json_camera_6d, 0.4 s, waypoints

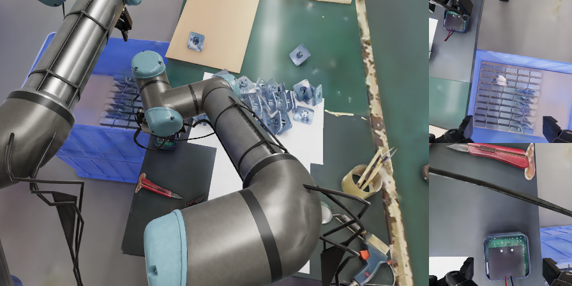R -158 -34 957, -2 47 88, -98 -19 8, 87. L -310 -309 895, 0 45 89, -100 2 -2, 88. Camera 902, 0 -45 -89
{"right": {"position": [-0.158, -0.034, 0.957], "rotation": [-0.212, 0.862, -0.461, -0.977, -0.195, 0.085], "gripper": 0.087}, "left": {"position": [-0.310, -0.309, 0.895], "rotation": [0.027, 0.892, -0.451, -1.000, 0.022, -0.016], "gripper": 0.088}}

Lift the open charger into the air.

{"right": {"position": [-0.012, -0.022, 0.935], "rotation": [-0.450, 0.743, -0.495, -0.890, -0.415, 0.186], "gripper": 0.087}, "left": {"position": [-0.310, -0.309, 0.894], "rotation": [0.027, 0.892, -0.451, -1.000, 0.022, -0.016], "gripper": 0.088}}
